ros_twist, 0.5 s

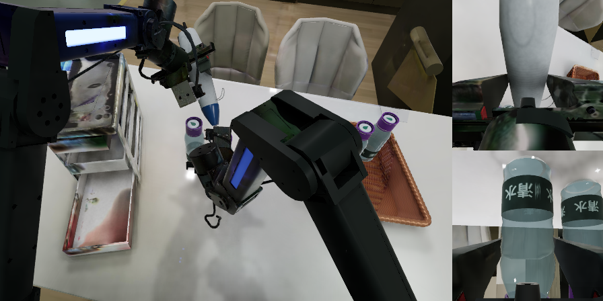R 435 -6 87, 85 -2 -53, 2 100 -1, 55. L 556 58 250, 44 -47 -76, 0 -85 52, 54. Camera -2 -8 693, 60 -1 -80, 2 -100 3

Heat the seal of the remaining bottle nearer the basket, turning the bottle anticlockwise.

right_twist: {linear: {x: -0.017, y: 0.013, z: -0.002}, angular: {x: -0.02, y: 0.03, z: 1.38}}
right_gripper: {position: 0.041}
left_twist: {linear: {x: 0.000, y: 0.000, z: 0.000}, angular: {x: 0.00, y: 0.00, z: 0.00}}
left_gripper: {position: 0.014}
